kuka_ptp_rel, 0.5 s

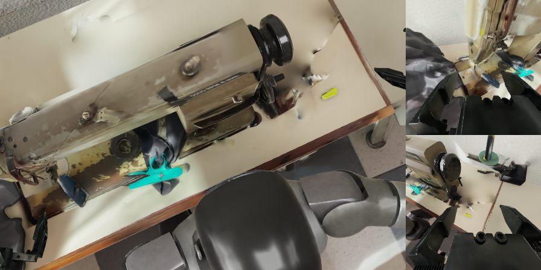R joints 36 -69 -79 -5 37 50 84, 175 -340 213, 70 40 -60, 50 -87 0, 81. L joints 22 40 65 2 -33 21 -84, 162 344 105, 85 -45 -27, -45 -89 8, 81. Camera 30 52 912, 18 -7 -98, -36 -93 0

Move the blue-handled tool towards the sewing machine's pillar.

L: PTP_REL {A1 5.02, A2 -15.47, A3 -2.19, A4 -28.72, A5 2.80, A6 13.14, A7 22.18}
L: GRIP(62.9)
